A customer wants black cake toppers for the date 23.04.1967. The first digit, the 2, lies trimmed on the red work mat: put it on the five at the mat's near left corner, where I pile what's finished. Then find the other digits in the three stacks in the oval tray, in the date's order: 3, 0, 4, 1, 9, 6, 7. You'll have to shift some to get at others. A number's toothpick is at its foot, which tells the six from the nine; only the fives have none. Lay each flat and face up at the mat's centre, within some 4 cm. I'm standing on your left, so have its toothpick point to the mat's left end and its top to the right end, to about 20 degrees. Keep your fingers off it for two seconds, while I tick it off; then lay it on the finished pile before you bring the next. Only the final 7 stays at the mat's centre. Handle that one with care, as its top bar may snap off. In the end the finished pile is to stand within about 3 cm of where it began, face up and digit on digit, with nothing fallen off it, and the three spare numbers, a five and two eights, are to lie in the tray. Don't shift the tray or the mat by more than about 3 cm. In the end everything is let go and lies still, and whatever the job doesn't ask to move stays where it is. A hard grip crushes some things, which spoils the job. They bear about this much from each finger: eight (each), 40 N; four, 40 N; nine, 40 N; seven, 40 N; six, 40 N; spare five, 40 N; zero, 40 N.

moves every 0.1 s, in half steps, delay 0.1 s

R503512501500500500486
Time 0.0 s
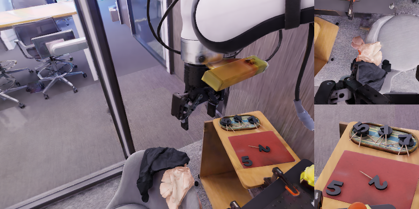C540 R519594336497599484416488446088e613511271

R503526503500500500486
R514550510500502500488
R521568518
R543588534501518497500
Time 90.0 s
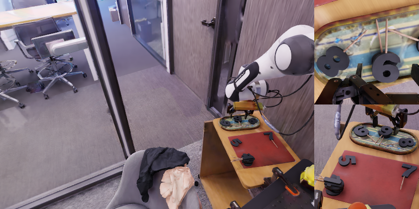C540 R601709451500600499402500518077e603565365

R500500500500500500460
R500500500500500500460
R500500500500500500460
R500498500500500500460
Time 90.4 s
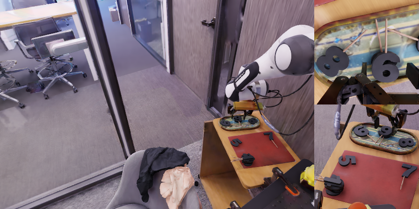C540 R601709451499600499402500518049e603565365

R500500500500500500460
R500500500500500500460
R501488497500500500460
R501478497500500500460
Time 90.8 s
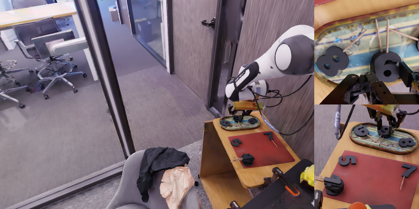C540 R601709451499600500402500518043e603565365

R505466477500508500460
R510454456499516498490
R521450419499542498490
R528448386499568498490
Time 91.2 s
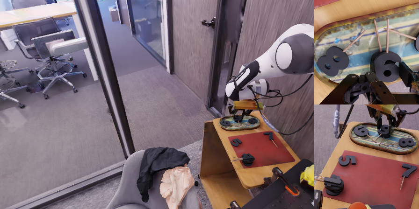C540 R602707448498600499404499528043e602560363

R534454366501590496490
R534458353502602495490
R534464347502608495490
R533468345502612495490
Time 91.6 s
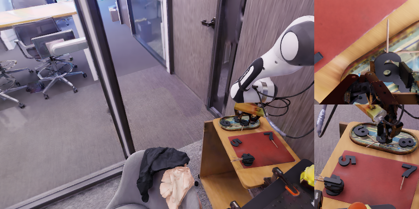C540 R606705431498600498429500570043e600552359

R534476342502614495490
R537480343502614493490
R535490350504600492490
R535496361504586492490
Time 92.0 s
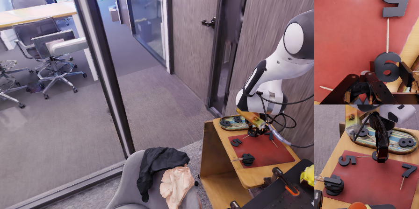C540 R610707413498600498469501595043e599546355

R526504392504558494490
R519508419505534496490
R510506454505520496490
R509508476506512498490
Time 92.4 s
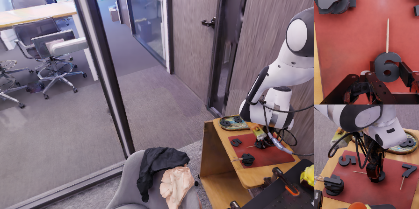C540 R613710400499600498490502599043e599545355

R509502489505510496490
R507500491505508496490
R508496493505506496490
R506494494505506496490
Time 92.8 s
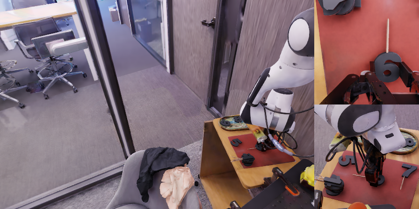C540 R613711399499600498491502600043e600546355

R506494494505506496490
R506494494503506497490
R506494492503506497490
R504494492
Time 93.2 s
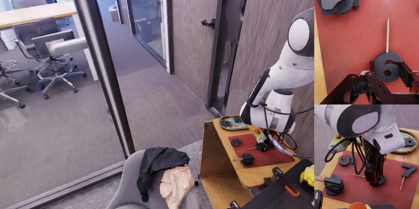C540 R614711399500600499493501600043e600546355

R501494496
R499494498
R500494500
R500494500
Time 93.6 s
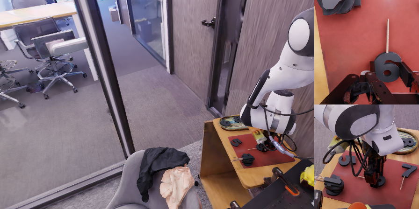C540 R614711398501600500494500600043e600545355

R500494500
R500494500
R498494501
R497496499
hold
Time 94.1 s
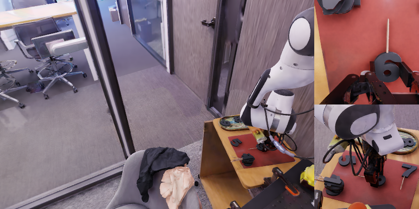C540 R614710399501600500494500600043e600545355

hold
hold
hold
hold
R500504500499500503536
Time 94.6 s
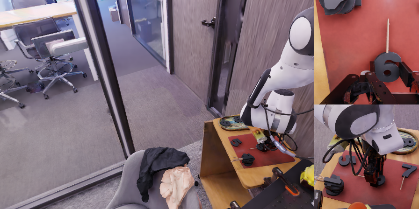C540 R614710398501600500494500600043e601545355

R500508500499500503536
R500508500499500503536
R500508500498500501528
R500506500500498500519
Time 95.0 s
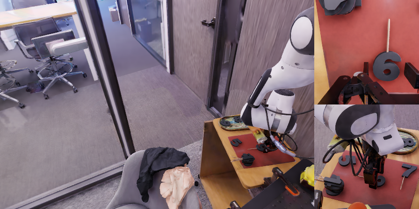C540 R614710398500600500495500600069e601545355

R500506500500498500509
R500506500
R501506502
R503506501
R503506501
R503506501
R503506501
R501506502
R501506502
R501504502
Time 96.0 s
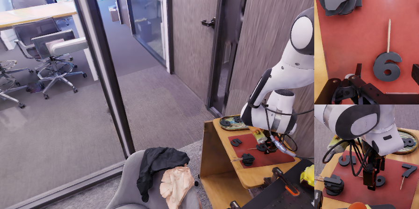C540 R614711398500600500494500600079e601545355

R501504504
R502502506
R502500506
R502500506
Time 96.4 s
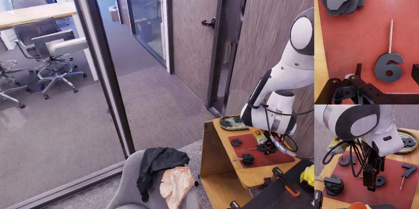C540 R614711398500600500493500600079e601545355

R502502506
R501502504
hold
hold
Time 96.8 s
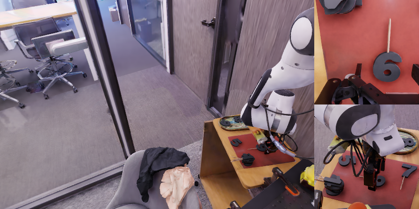C540 R614711398500600500493500600079e602545355

hold
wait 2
R500500500500502500460
R500500500500502500460
R498500501500502500460
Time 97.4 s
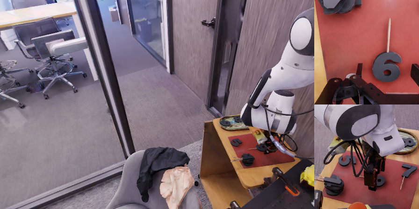C540 R614711398500600500493500600066e602546355

R498500501500502500460
R498500501500502500460
R498500501500500500460
R498488501500500500460
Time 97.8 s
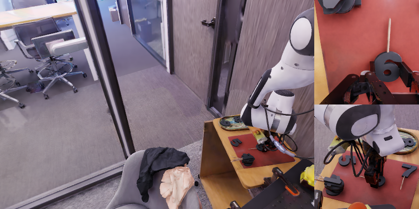C540 R614711398500600500494500600042e602546355

R497478499500500500460
R494454496500500500460
R488432489
R465408472
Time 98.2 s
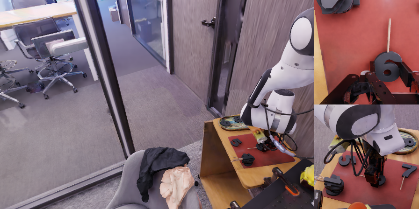C540 R614710400500600501493499600042e600543354

R442394448
R408400418494502502490
R383412394492502503490
R383444388492504503490
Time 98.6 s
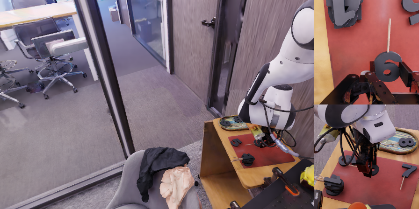C540 R605699396501600502492498600042e594536347

R392470389494504502490
R428496415496504501490
R458512440
R486518465
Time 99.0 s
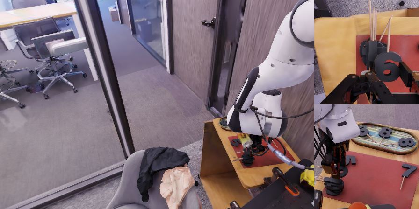C540 R589698383500600500491500600042e588532342

R502522480
R509516489
R507510491
R503502497
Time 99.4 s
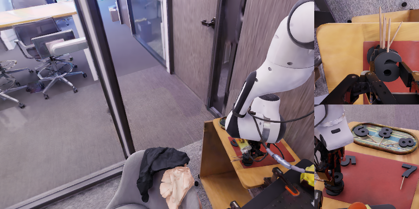C540 R590701381500600500492500600042e588534343

hold
hold
hold
hold
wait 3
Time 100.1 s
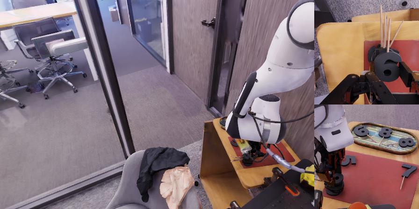C540 R589701381500600500493500600042e588534344

hold
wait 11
R501500496
R501500496
R501500496
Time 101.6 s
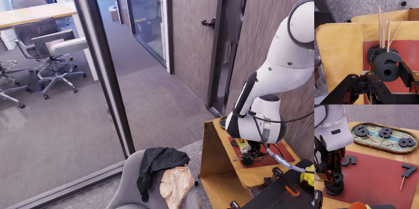C540 R589701381500600500493500600042e588534344

R501500496498500501518
R501500496500500500518
R500488500500500500518
R499476504500500500512
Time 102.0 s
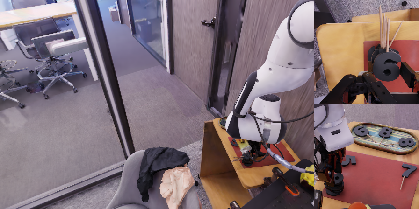C540 R589701381500600500493500600059e588533343

R497466528500480500500
R494460551498460501500
R489466567496430501500
R488472580496406501500
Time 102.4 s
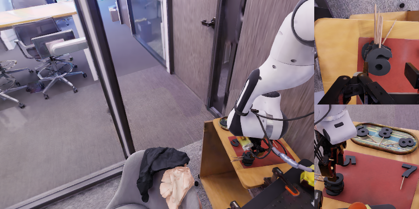C540 R589696386500600501478499598060e589531341

R490484586496392499500
R494492587496384499500
R497500584496382499500
R500506585496380499500
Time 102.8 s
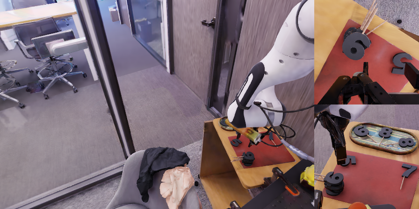C540 R587692399500600502425499566060e591530341

R500514585496380499500
R495522584495378498500
R493528585495378498500
R491532585495378498500
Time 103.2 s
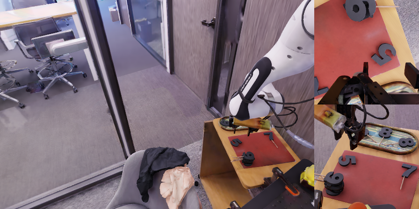C540 R587690410500600502401500511060e596532344

R490534586495378498500
R490536588495378498500
R491538590493380498500
R492540592493380498500
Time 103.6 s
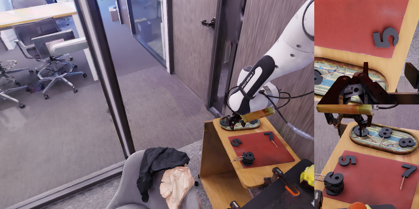C540 R586691420500600502409501459060e600536348

R488542595494380500500
R487546598494378500500
R485556603496386499500
R485566609496392499500
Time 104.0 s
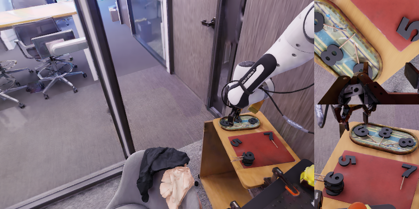C540 R585693434501600502453502412060e606544354

R485576592494426500500
R485584573494456502500
R487572547494476502500
R486558528494486502500
